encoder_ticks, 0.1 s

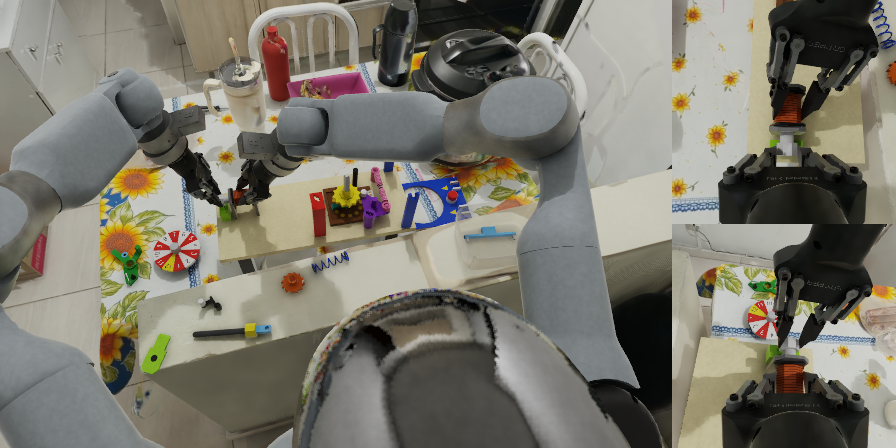R joints -139 -79 87 75 74 -23 -26, 600 114 228, 26 50 -83, 96 -6 27, 32. L joints 138 62 -78 -59 -53 14 69, 605 156 226, -2 -28 -96, -100 5 1, 25. Camera 4 48 1019, 51 -13 -85, -25 -97 0
462,1149,3037,2902,2892,1781,1750,32,3618,2755,1157,1373,1440,2211,2838,25

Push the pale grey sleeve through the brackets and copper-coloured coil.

462,1149,3037,2902,2892,1781,1750,0,3618,2761,1154,1369,1436,2219,2833,0
